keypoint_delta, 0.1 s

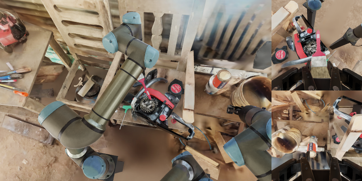R 406 756 234, 11 86 50, -98 2 18, 46. L -43 786 446, 4 94 -33, -88 -12 -47, 47. Camera 1198, -7 91 41, 100 8 0

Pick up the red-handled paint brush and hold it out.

L517472488546512534473499502
